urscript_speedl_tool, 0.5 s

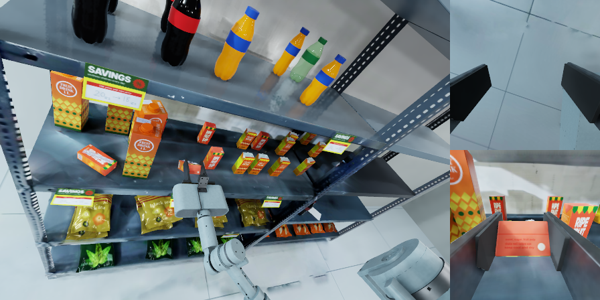R 134 524 483, -27 3 96, 96 0 27, 46. L -355 974 -267, -16 97 18, 82 3 57, 88. Base. Head -42 52. Camera 614, 30 62 72, 90 -43 0

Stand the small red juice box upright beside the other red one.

speedl(in_tool([0.025, 0.055, 0.098, 0.05, -1.14, -0.02]), a=5) # right
rq_move(136) # right
speedl(in_tool([0.000, 0.000, 0.000, 0.00, 0.00, 0.00]), a=5) # left
rq_move(3) # left
set_base([0.000, 0.000, -0.003])
set_head([0.00, 0.00])
